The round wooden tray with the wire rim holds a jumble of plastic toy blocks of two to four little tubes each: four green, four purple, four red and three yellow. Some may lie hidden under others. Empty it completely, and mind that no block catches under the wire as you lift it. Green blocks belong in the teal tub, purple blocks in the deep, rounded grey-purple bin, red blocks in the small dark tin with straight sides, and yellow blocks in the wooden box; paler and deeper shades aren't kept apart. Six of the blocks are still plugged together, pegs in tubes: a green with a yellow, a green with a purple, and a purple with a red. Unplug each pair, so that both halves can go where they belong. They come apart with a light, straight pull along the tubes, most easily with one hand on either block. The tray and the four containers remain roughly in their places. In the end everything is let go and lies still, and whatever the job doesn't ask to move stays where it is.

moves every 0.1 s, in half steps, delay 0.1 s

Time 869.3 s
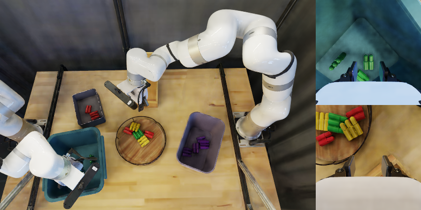C564 R471723348490596472581491442051e570615349 L410726278498600502554500584045e341601326

R489524400486446523500 L511382493
R500528448491464514500 L511414493
R501524475493478508500 L511444493
R501514498496490505500 L503476499
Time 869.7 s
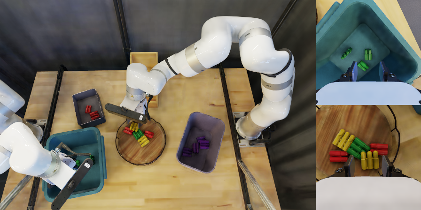C564 R469728335488592462595500469051e569616350 L411709277499600501554500584045e331602333

R503506499 L503490499
hold
hold
hold
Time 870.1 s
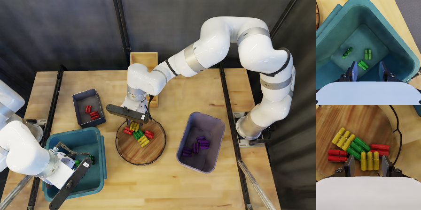C564 R469729334488591461595500470051e568616351 L412707277500600500554500584045e330602333

hold
R499508497
R497514495
R500520492
R500520492
R500520492
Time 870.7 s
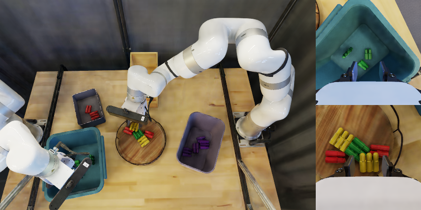C564 R469732334487591461595500470051e567617351 L412707277500600500554500584045e330602333

R499520491
R499520491
R499520491
R498516493
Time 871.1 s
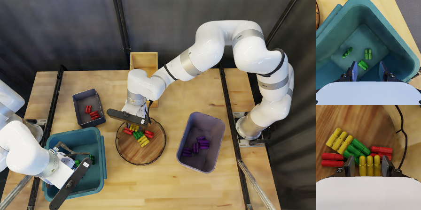C564 R468735332488591461595500470051e565619351 L412707277500600500554500584045e330602333

R499510496
hold
hold
hold
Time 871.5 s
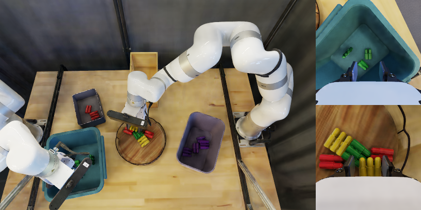C564 R468737331488591461595500470051e564619351 L412707277500600500554500584045e330602333

R500500500500500500460
R500500500500500500460
R500500500500500500460
R500500500500500500460
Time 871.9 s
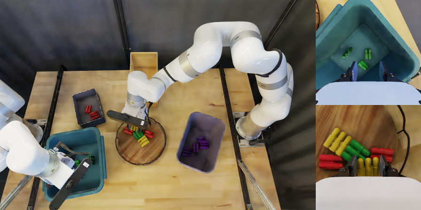C564 R468737331488591461595500470042e565619351 L412707277500600500554500584045e330602333

R500500500500500500460
R500488500
R500478500
R497456501
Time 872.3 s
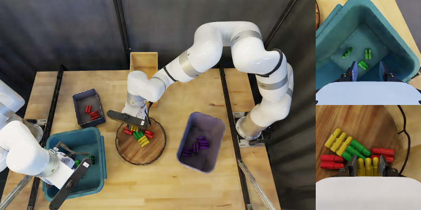C564 R468735331488591461595499470042e566618351 L412707277500600500554500584045e330602333

R497440501
R496422511504504499490
R498414520507506498490
R500418559525524487490
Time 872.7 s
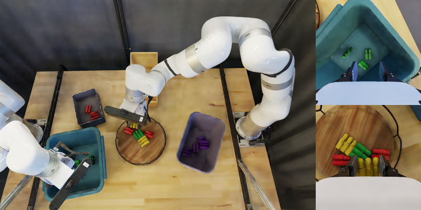C564 R469721332490592463595498468042e571615348 L412707277500600500554500584045e330602333

R507426592543542476490
R502436593541538482490
R499448584535534488490
R500470559525524493490
